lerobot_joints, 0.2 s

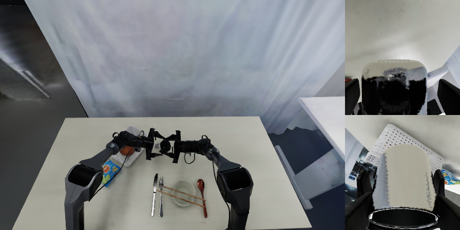R joints 14 114 -70 84 51 39, 410 -34 155, 30 83 -46, -93 13 -36, 66. L joints -18 121 -85 -66 48 -51, 428 -9 130, 18 -75 -64, 92 -11 38, 85. Camera -68 -34 955, 66 -4 -75, -3 -100 3
{"right_j1.pos": 13.8, "right_j2.pos": 113.9, "right_j3.pos": -69.8, "right_j4.pos": 84.0, "right_j5.pos": 50.8, "right_j6.pos": 38.7, "right_grip.pos": 66, "left_j1.pos": -17.8, "left_j2.pos": 121.5, "left_j3.pos": -85.3, "left_j4.pos": -66.4, "left_j5.pos": 48.4, "left_j6.pos": -50.6, "left_grip.pos": 85}

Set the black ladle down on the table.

{"right_j1.pos": 13.8, "right_j2.pos": 113.9, "right_j3.pos": -69.8, "right_j4.pos": 84.0, "right_j5.pos": 50.8, "right_j6.pos": 38.7, "right_grip.pos": 60, "left_j1.pos": -17.7, "left_j2.pos": 121.5, "left_j3.pos": -85.2, "left_j4.pos": -65.2, "left_j5.pos": 48.5, "left_j6.pos": -51.3, "left_grip.pos": 86}
